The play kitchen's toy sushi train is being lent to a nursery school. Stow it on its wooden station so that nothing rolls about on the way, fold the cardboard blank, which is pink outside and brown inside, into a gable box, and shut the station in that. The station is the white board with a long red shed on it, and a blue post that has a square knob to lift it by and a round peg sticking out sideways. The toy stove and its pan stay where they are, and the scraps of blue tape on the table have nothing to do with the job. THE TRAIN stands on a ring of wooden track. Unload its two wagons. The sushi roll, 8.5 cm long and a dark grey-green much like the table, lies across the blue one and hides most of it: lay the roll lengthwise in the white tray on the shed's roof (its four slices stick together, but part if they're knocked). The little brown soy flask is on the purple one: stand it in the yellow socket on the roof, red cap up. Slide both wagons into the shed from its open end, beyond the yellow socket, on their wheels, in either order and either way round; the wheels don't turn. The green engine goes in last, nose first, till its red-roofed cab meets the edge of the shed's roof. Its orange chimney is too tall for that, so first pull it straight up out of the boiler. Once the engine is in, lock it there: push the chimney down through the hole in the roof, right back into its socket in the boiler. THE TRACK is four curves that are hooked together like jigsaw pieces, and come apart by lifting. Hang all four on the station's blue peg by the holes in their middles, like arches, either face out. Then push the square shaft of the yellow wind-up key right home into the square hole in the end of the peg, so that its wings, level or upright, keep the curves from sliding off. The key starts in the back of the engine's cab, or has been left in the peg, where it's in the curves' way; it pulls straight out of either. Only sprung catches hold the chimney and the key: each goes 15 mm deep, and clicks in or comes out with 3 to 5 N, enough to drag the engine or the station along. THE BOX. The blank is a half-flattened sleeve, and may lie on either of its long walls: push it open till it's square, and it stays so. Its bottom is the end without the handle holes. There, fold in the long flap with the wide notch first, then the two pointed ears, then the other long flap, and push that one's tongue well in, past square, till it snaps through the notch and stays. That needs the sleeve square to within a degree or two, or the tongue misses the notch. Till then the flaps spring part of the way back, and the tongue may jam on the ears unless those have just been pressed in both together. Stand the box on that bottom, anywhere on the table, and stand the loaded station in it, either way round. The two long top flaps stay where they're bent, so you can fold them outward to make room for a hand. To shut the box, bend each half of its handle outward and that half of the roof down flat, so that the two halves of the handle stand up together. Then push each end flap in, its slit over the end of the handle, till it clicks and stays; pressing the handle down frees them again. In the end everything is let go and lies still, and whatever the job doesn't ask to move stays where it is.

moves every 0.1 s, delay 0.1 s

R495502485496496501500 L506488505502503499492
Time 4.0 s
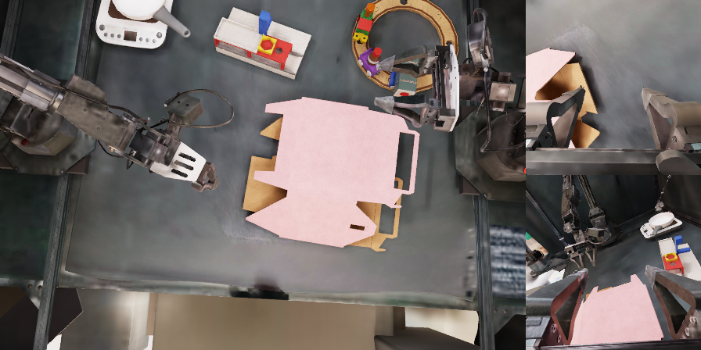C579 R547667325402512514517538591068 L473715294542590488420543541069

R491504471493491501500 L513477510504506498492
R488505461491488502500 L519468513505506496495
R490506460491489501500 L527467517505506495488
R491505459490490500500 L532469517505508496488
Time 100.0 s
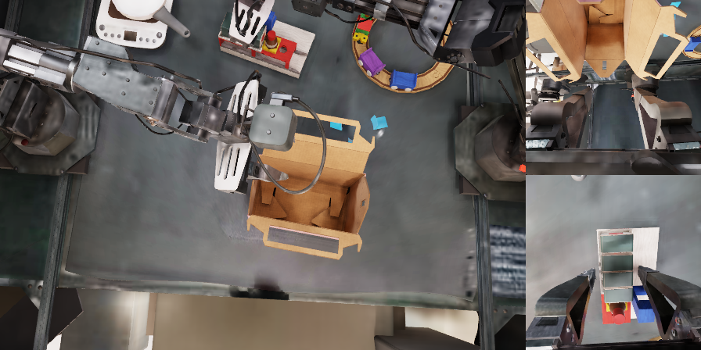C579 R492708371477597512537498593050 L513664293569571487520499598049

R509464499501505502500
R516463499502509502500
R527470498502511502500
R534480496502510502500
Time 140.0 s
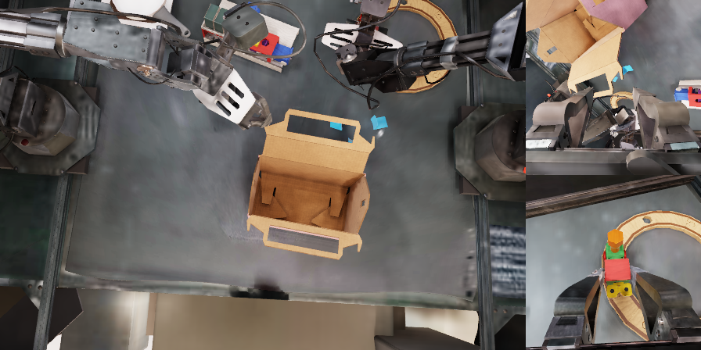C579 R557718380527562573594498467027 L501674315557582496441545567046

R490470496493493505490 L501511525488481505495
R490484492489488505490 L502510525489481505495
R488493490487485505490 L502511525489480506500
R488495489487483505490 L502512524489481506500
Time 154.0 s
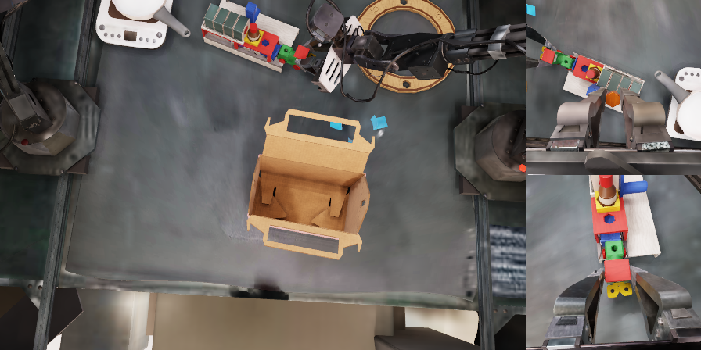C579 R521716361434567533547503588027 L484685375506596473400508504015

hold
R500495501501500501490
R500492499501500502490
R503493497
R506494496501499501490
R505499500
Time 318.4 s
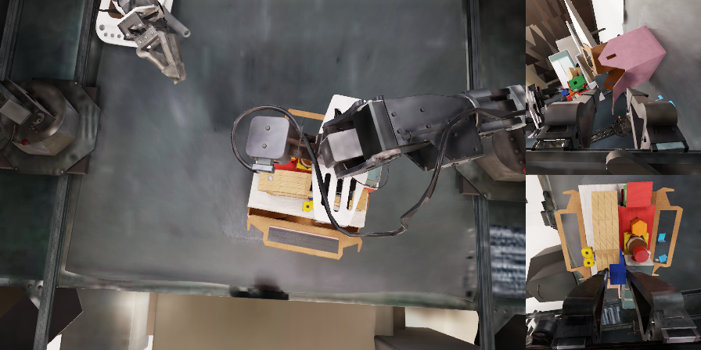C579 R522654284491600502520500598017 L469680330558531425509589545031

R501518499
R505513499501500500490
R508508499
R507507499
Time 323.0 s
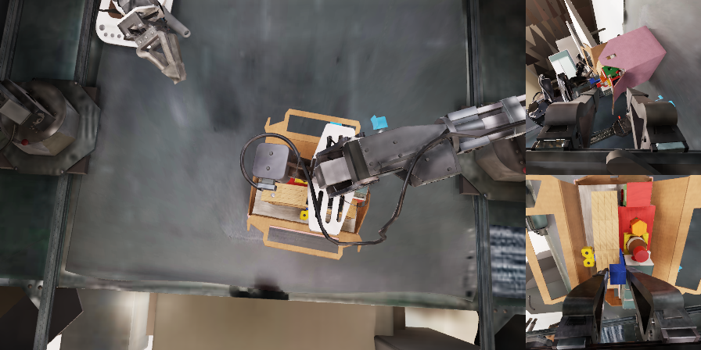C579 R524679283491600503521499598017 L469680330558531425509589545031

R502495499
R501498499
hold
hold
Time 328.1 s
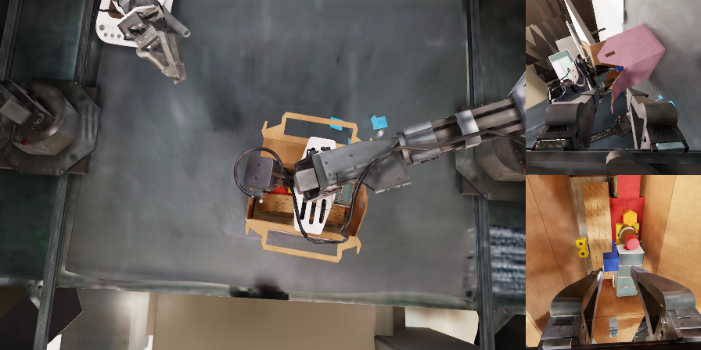C579 R524699285503600503520496598032 L469680330558531425509589545031

R497462496
R497457497501499503500
R498452496501498503500
R499453492508496502500
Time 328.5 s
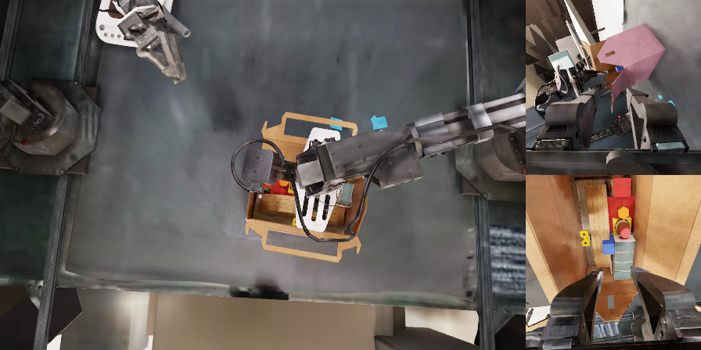C579 R523687286503600504520495598032 L469680330558531425509589545031

R501455488514493501500
R503460482519491501500
R504465480520490501500
R506471476521491502500 L501501500
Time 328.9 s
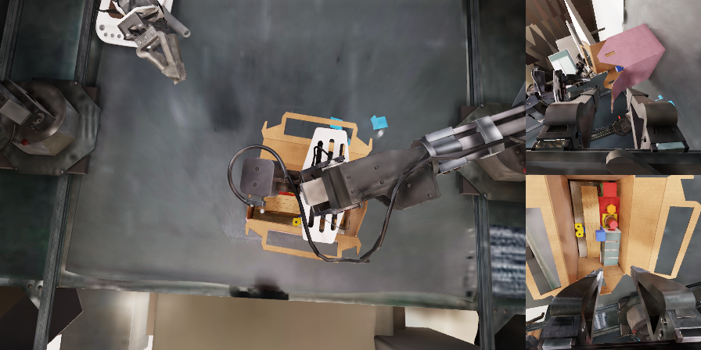C579 R524673284503597522513478597032 L469680330558531425509589545031

R506475473521491503500 L503501499
R507482470520491504500 L517499497501500500500
R507487470518491506500 L531496494
R505491475513493505500 L532495495502500500500
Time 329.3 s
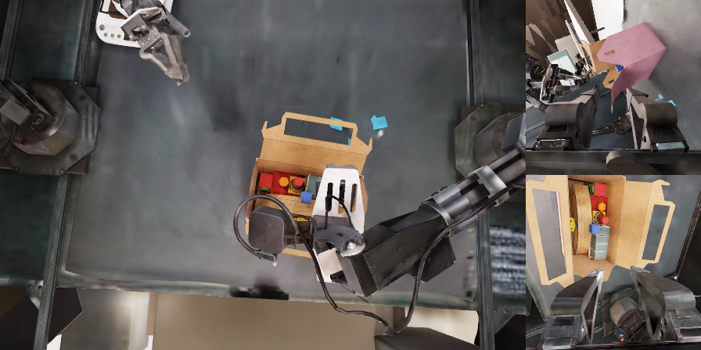C579 R525666276498589546504454589032 L472680329558532425509589545031

R504493477512493506500 L534496494
R504495477512493507500 L538497495
R504495476512493507500 L540496494502500499500
R506496473512492508500 L542496494
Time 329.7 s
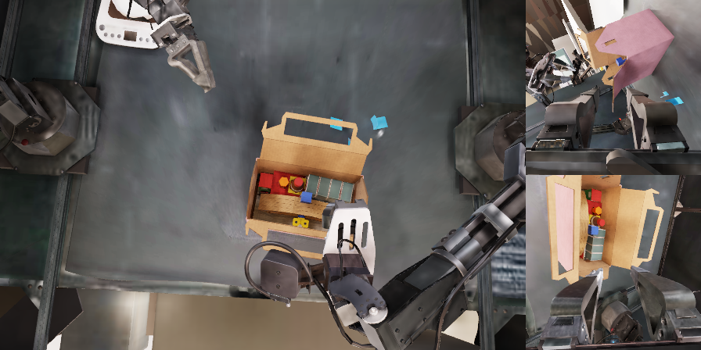C579 R526665270490580560500440580032 L483679325558533426509588546031

R506496474512492509500 L543496495
R506496475511493510500 L541497496
R505500476511493510500 L541496495501499499500
R506504475512492510500 L543495496
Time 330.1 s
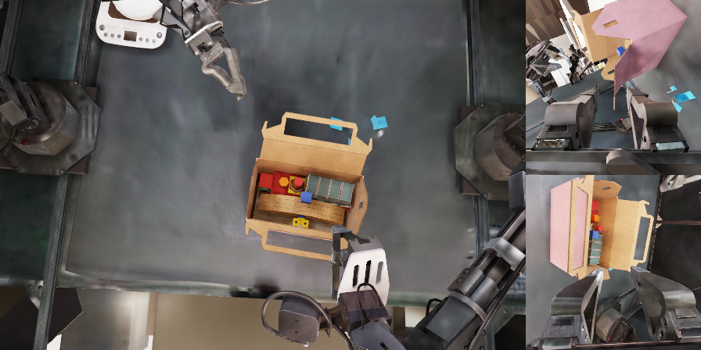C579 R528664262478569569499429570032 L496679322558534426509588547031

R506504477511492510500 L540495495
R506508476512490512500 L539495495501500498500
R505512478512490513500 L537495496
R503511483509492510500 L528495498
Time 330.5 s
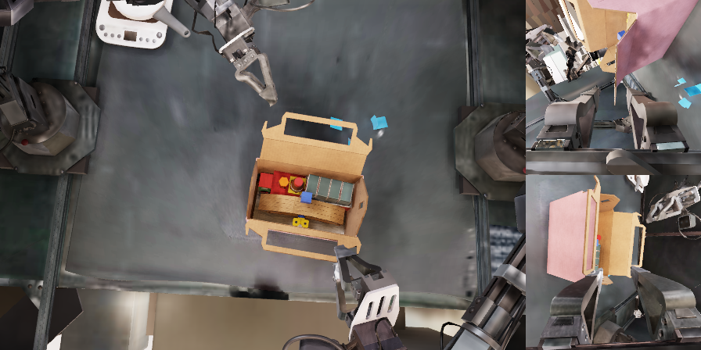C579 R528666256465555576501419559032 L510678320559534427509587548031

R504513486509491510500 L515496500500500498500
R503514489509491511500 L507495502
R503514489508491510500 L504495503501500497500
R505511491507492508500 L502496503
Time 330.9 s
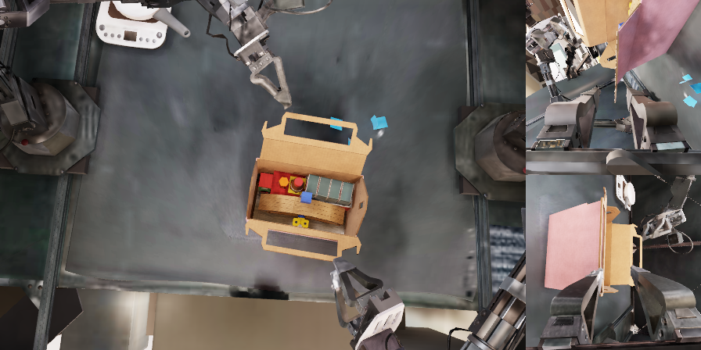C579 R528672252453542577504413550032 L514678319559534427509587548031

R505510494506494507500 L502497503501500498500
R505508495505496506500 L501498502
R505507495504496505500 L501499502
R505507495504496504500 L500499503500500500500
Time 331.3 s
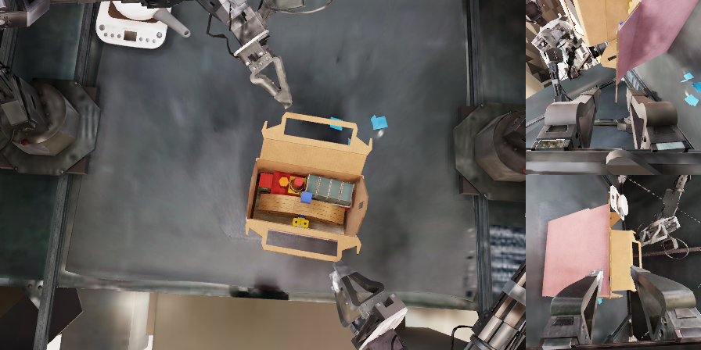C579 R529676252446533577507410544032 L514678319559533427510587548031

R505507494504496504500 L500500503
R505506494503496504500 L500501502
R505503495502497504500 L500500503
R504501494501497503500 L500500503
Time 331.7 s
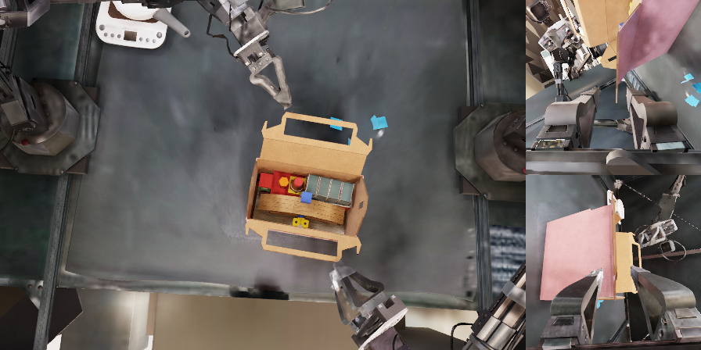C579 R529678252443529577508409540032 L514678319559533426510587548031

R504499494500498502500 L501500503
R504499494 L500500503
R504499494 L500499503
R504499494 L500499502
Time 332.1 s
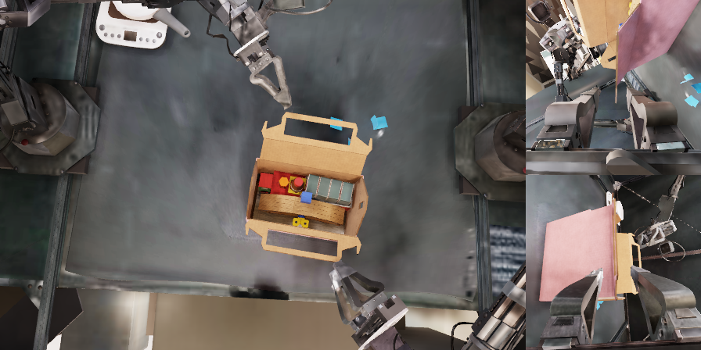C579 R529679252442528577508408539032 L514678319559533426510587548031

R503499495
R502499498
hold
hold
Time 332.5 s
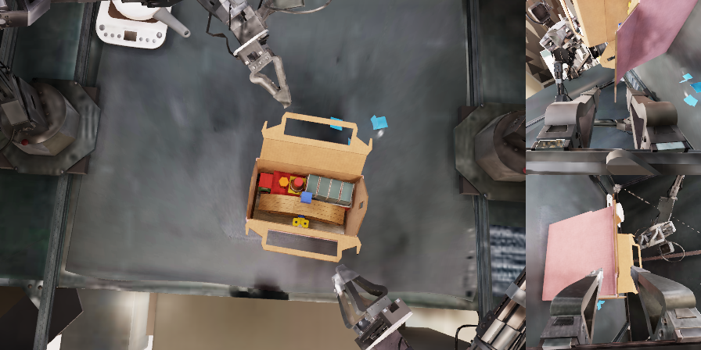C579 R530678250441527576509409540032 L514678319559533426510587548031

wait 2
R492503507498500501500 L510501493501499499500
R484506514495500501500 L519502485502499498500
R481505519495500501500 L522506480
R481501524495501501500 L520508475
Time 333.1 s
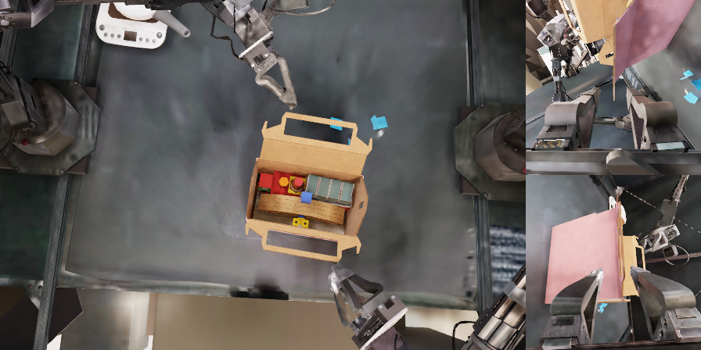C579 R528681252440528575508409541032 L517679318561534428510587549031

R487497519496501501500 L513507484
R493495512498501500500 L508504490500501500500
R497494507 L504500495
R498495505 L502499496
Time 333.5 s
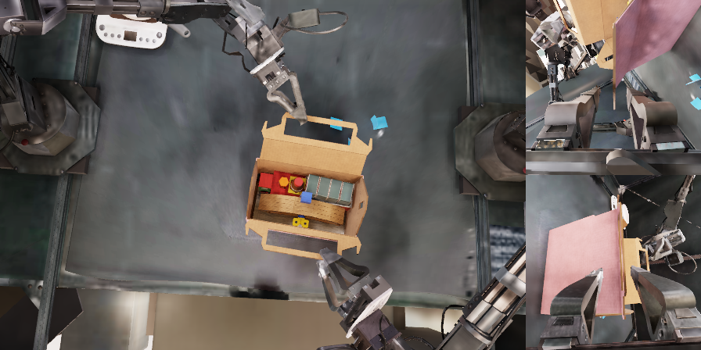C579 R525682257440530574509410543032 L521682313560534428510587549031

R498494505 L500501496
R498494505 L498504497499501501500
R498494504499501501469 L498504497499501501469
R499496503499501500469 L498503496500501501469
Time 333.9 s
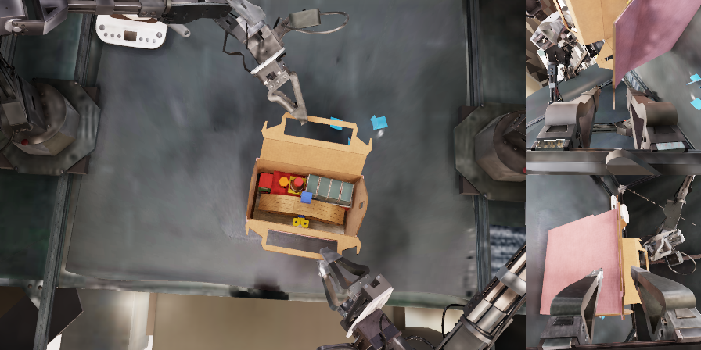C579 R525682257440530574509411544025 L521682313560534427510587549024

R499497503499501500483 L499503497500500501483
R499498501 L499503497
L499503497
R499498501 L499503497
